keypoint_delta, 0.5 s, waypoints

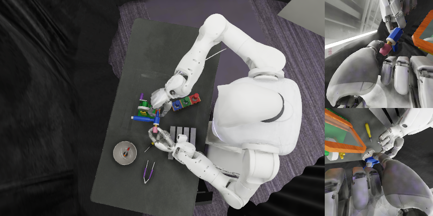R -27 1214 212, -8 85 -53, 98 -1 -17, 13, tips -46 -78 195, -46 -99 193, -28 -72 101, -7 -73 95, 13 -82 86. L -35 1211 141, -35 -49 80, -77 63 5, 23, tips -46 74 194, -46 108 195, -26 75 101, -7 77 96, 12 80 85. Camera 1402, 0 98 21, 100 0 0

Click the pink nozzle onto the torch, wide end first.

R500500500513500497488500501t500500500i500501500m500500500 L502500514511490498488509500i500500500m500500500
